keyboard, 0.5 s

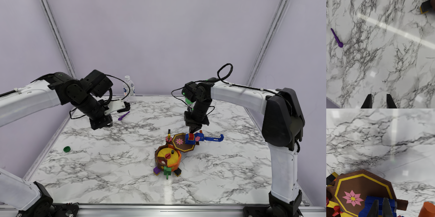R 135 543 490, -17 99 0, 99 17 1, 3. L -210 445 440, 16 92 36, 42 27 -87, 19. Camera 659, 1 64 77, 100 -1 0

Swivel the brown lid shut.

R> x1 L> a47 f2 s6 i1 q18 l8 x1
